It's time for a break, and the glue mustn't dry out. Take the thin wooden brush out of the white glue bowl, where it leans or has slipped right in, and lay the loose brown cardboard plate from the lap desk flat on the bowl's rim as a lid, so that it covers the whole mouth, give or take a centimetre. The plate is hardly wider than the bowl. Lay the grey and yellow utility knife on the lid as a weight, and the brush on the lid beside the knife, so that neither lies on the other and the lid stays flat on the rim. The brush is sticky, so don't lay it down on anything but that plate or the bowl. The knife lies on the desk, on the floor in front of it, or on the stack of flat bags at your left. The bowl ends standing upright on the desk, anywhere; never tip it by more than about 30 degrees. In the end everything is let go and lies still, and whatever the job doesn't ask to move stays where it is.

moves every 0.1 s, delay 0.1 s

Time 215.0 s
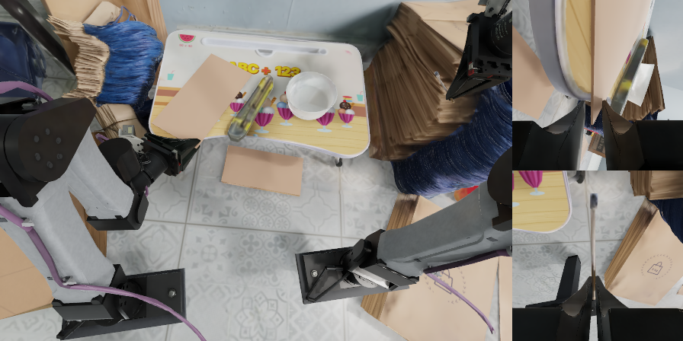C571 R595595323505598519599498486003 L471646319541539582517408535016

L499496500501500500484
L499496500501500500484
L499500498500500501492
L499500498500500501492
L499501498499500501492
L499498498500500501492
L499496498
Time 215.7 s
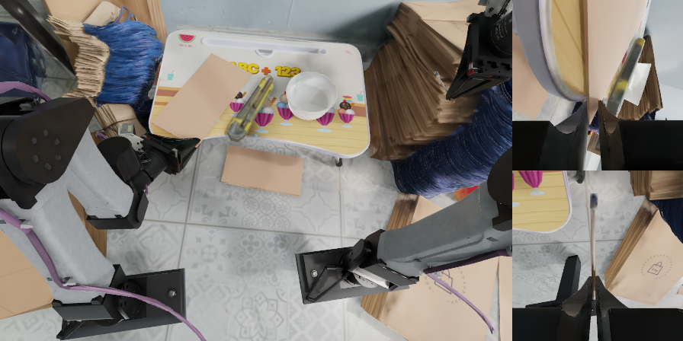C571 R595595323505598519599498486003 L471645319542538583517407534008

L499490498502501499492
L499485498504501499492
L500480497505501498493
L500476497505501497493
L501470498506501496494
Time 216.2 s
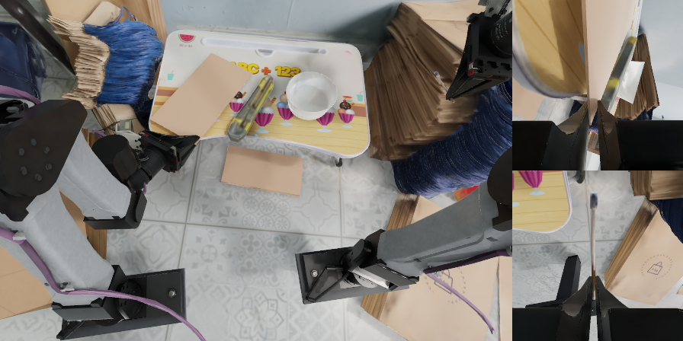C571 R595595323505598519599498486003 L471642320542536583517407531007

L501465498507501495495
L502462498508501494500
L502461498508501493500
L511465498507500493500
L519466498507500493500
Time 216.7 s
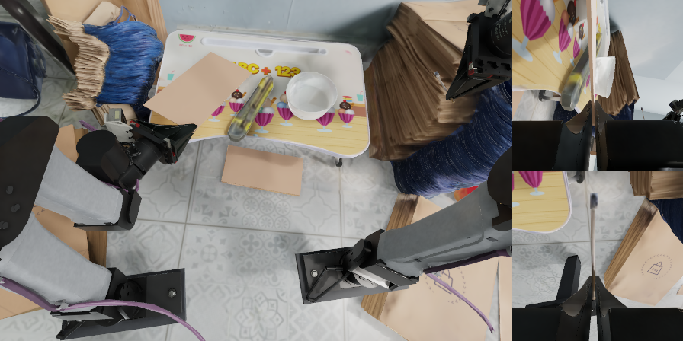C571 R595595323505598519599498486003 L472627321544523587512403520002

L531474497506498494500
L536480498505496495499
L535486499503493496499
L532487501503491496499
L531486504505489496499
